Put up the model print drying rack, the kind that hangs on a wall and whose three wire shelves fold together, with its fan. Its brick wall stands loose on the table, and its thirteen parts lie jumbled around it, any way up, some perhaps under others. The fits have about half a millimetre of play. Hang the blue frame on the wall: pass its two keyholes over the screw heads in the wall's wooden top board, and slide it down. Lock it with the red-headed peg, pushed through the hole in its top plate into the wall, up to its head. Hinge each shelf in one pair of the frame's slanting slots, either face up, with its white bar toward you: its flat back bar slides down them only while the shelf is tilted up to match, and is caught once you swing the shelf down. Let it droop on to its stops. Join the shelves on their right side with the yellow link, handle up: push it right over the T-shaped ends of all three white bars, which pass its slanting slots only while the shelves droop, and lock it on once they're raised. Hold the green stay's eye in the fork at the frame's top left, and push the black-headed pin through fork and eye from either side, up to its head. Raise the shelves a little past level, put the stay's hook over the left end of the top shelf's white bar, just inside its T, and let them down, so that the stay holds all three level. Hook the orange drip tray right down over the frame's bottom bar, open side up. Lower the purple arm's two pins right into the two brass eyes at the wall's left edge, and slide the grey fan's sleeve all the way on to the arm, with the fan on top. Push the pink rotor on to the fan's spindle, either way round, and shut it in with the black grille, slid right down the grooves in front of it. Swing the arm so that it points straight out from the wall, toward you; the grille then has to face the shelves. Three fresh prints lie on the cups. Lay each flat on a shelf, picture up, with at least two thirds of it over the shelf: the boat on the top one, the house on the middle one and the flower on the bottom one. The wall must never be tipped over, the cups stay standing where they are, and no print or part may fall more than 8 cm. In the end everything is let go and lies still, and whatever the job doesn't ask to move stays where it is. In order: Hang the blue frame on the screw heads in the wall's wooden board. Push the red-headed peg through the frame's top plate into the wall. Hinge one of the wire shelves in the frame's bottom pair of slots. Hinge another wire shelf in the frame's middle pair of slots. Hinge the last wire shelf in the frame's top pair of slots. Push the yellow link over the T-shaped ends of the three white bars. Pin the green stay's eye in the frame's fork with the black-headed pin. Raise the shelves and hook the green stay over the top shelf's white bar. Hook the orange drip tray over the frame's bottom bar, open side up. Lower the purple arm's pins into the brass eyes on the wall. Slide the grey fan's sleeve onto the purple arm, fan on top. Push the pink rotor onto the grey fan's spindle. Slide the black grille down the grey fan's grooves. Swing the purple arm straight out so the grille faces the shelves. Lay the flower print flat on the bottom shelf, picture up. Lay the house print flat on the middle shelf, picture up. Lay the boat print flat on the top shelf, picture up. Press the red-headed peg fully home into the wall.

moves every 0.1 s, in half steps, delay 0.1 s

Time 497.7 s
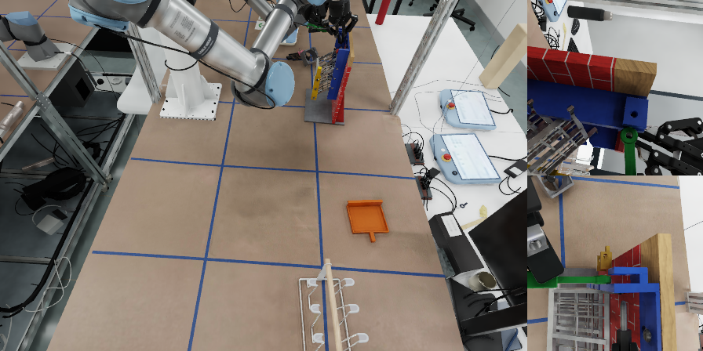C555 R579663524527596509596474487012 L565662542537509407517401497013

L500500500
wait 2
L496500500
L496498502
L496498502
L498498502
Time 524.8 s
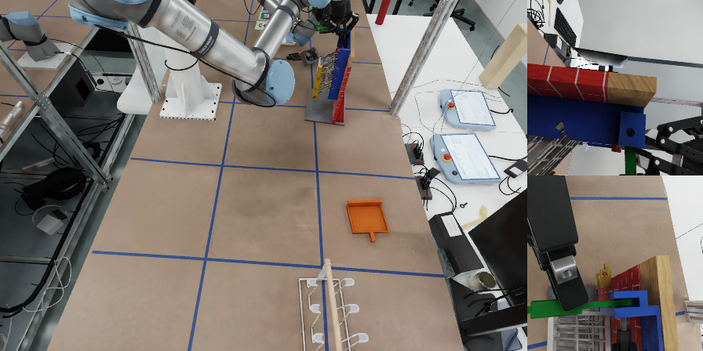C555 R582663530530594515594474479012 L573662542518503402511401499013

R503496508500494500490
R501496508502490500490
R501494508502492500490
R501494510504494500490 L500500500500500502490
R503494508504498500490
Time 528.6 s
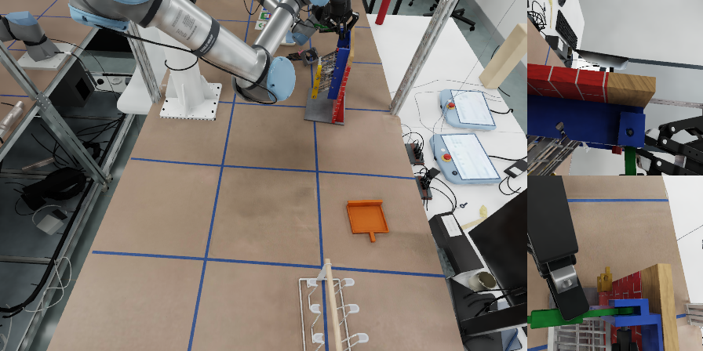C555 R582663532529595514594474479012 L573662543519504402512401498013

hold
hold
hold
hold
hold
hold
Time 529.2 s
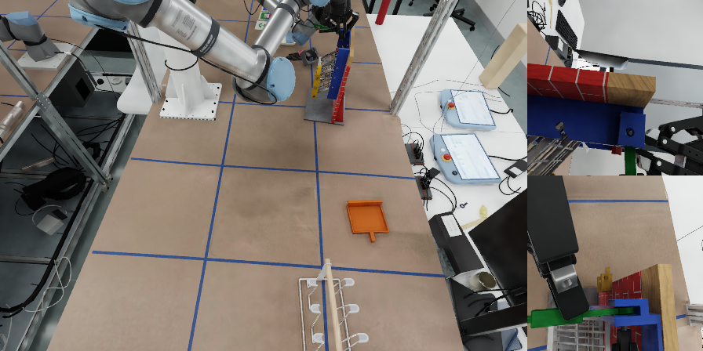C555 R582663532529595515594474479012 L573662543519504402512401498013

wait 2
R500500502500500500514
R500500502500500500507
R500500500500500500507
R500500500500500500507
R499500492
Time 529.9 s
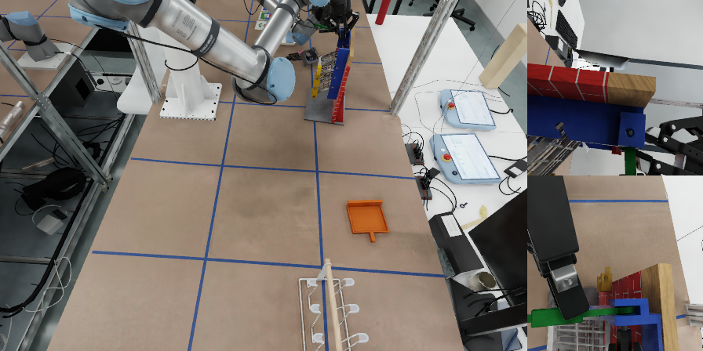C555 R582663532529595515594474479019 L573662543519504402512401498013

R496500482
R495500472
R494500464
R495498460
R495498458
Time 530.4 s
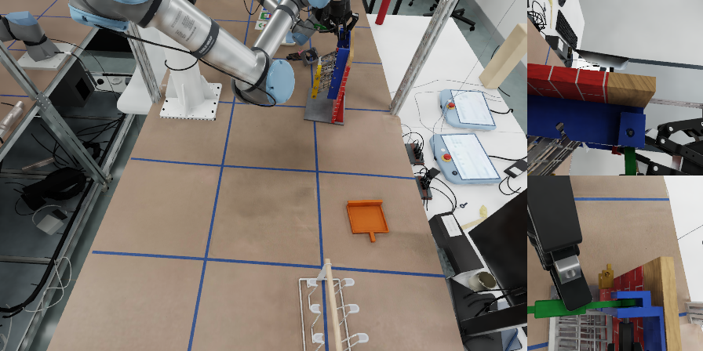C555 R581664530529595515594474479019 L573662543519504402512401498013

R498498466
R499498476
R502498484498502500482
R503496490498502500482
R503496492500500500482
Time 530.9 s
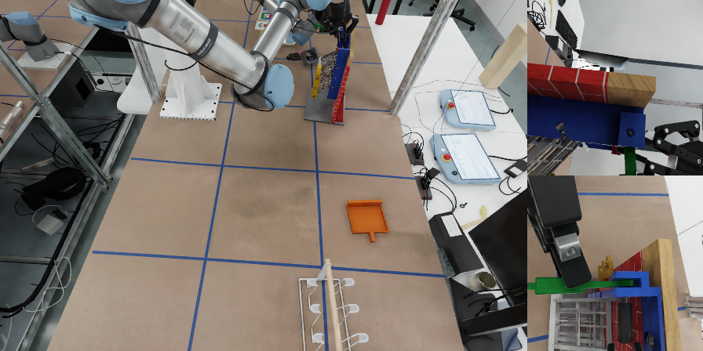C555 R580664526529595515594474479019 L573662543519504402512401498013

R504496496
R504496500
hold
hold
hold
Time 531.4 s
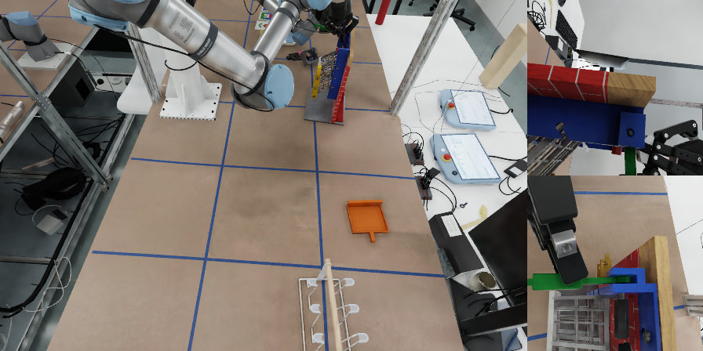C555 R581663525529595515594474479001 L573662543519504402512401498013

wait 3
R498502504
R499502506
R499500508
R499500510
R499498510
R499498512
R499498512
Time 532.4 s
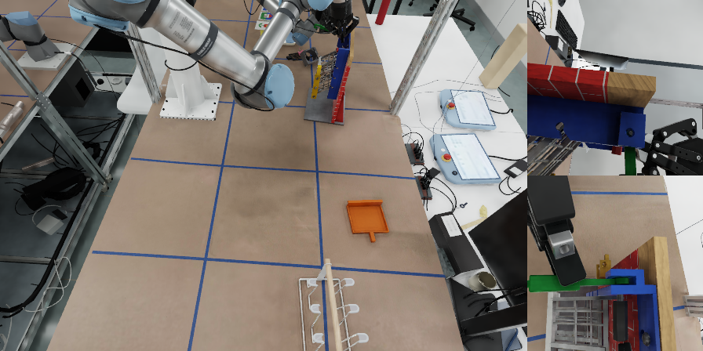C555 R581664525529595515594474479001 L573662543519504402512401498013

R499498512
R497498512
R497498512
R497498512
R497498510
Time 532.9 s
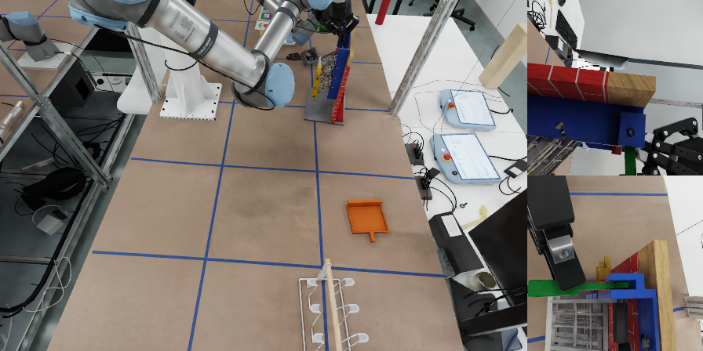C555 R582664526529595515594474479001 L573662543519504402512401498013

R497498508
R497498508
R499498506
R499498506
R498500504
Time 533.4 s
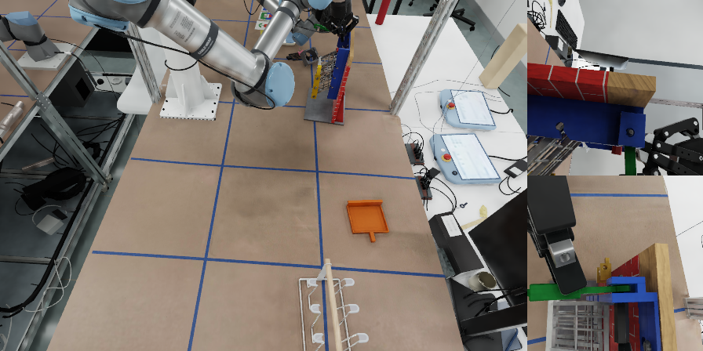C555 R582663527529595515594474479001 L573662543519504402512401498013

hold
R500500500
hold
R500500498
R500498496
R499498494
R499498494
R488496487
R480494482
R471488477500500500538
R465484474500500500538
R458478469504502500538
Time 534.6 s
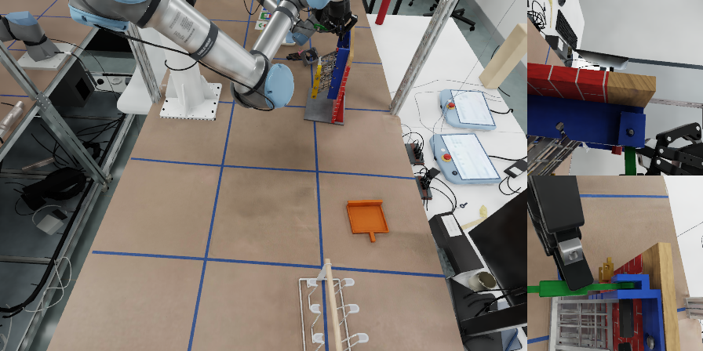C555 R580662526529594515594474479001 L573662543519504402512401498013

R455474461506502499538
R453468443514502498524
R451464427522502498508
R450466401538502496500
R447470385550502494500
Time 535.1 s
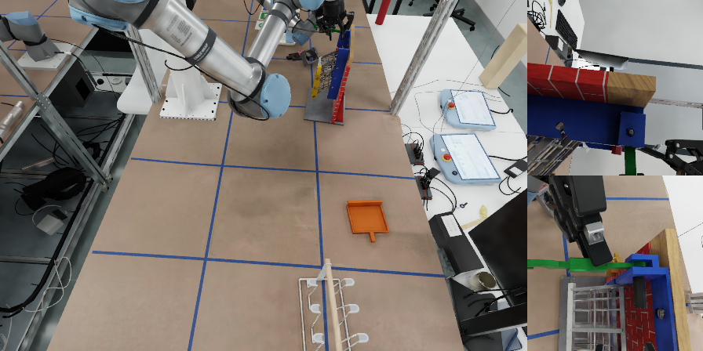C555 R573658520530593520594475478039 L573662543519504402512401498013

R446488383558500495500
R447502385562498495500
R450522397560496497500
R451536409558494499500
R455556423557492502500
